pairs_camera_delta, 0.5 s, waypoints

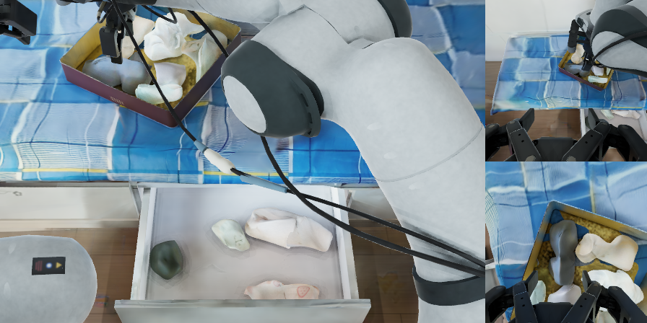R -236 -225 1072, -9 56 83, 16 -81 56, 76. L -333 -166 731, 1 10 99, 100 2 -1, 89. Camera 851, 0 -57 -82

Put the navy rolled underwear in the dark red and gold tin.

R: position x=+35 y=+12 z=-114 rotation rx=-1.7 ry=+1.5 rz=-1.3 grip=+13
